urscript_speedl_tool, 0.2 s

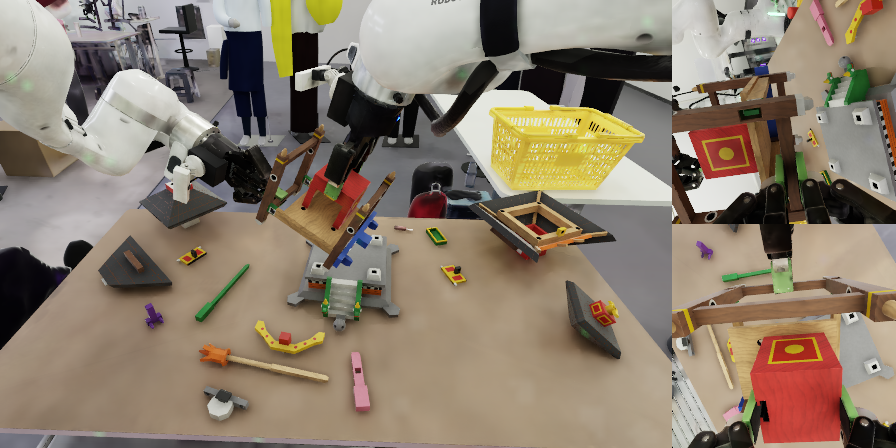R 16 296 542, -29 95 15, 45 0 90, 69. L -99 354 590, 83 38 -41, -34 92 17, 12. Camera 577, 1 57 82, 100 -2 0

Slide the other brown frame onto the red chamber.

speedl(in_tool([0.000, 0.000, 0.000, 0.00, 0.00, 0.00]), a=5) # right
rq_move(172) # right
speedl(in_tool([-0.004, 0.000, 0.016, 0.00, 0.00, 0.00]), a=5) # left
rq_move(254) # left
